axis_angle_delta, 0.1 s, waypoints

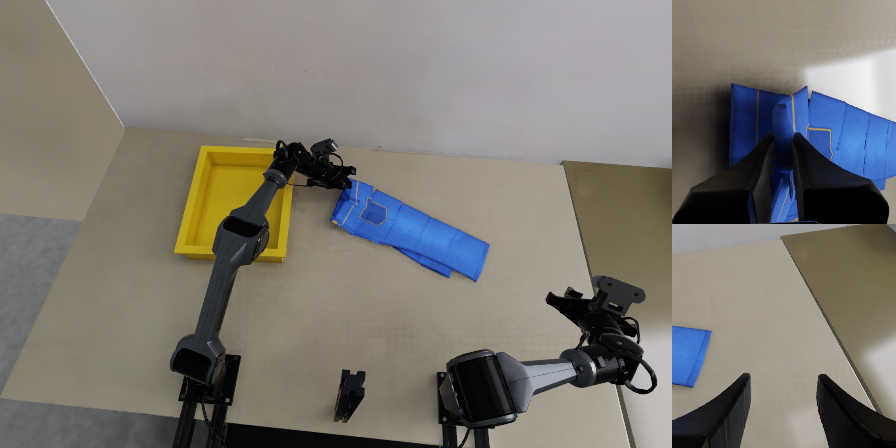R 194 -496 231, 72 -25 -65, -32 -95 0, 45. L 538 22 81, 21 -64 -74, -12 -76 63, 12. Camera -139 12 1032, 50 3 -87, 9 -100 2

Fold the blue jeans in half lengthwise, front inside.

right position: 0.0 0.0 0.0; gripper: 4.5
left position: -0.3 0.2 -0.3; rotation: -0.38 0.74 -0.56 1.6; gripper: 0.0
